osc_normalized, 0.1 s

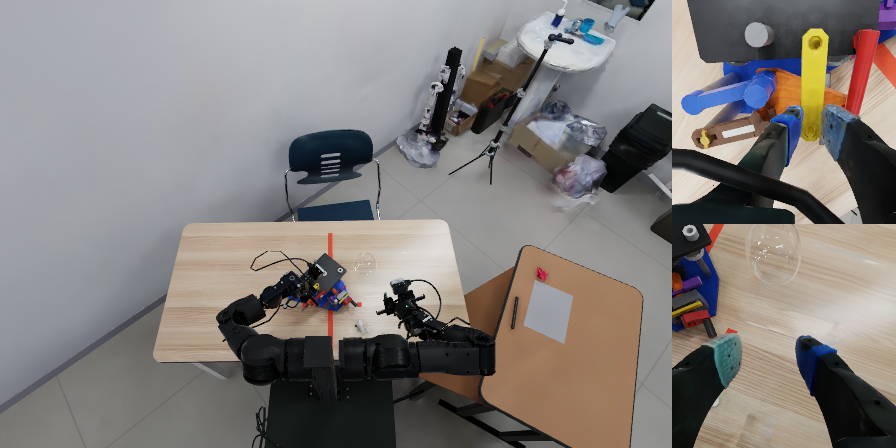R 261 -215 209, 73 24 -64, 32 -95 1, 33. L 299 76 124, 21 -19 -96, -71 -70 -2, 13. Camera -172 -30 1359, 53 0 -85, -1 -100 -1

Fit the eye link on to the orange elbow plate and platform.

[0.000, 0.000, 0.000, 0.000, 0.000, 0.000, 0.27, 0.001, -0.001, -0.004, 0.000, 0.000, 0.000, 1.00]
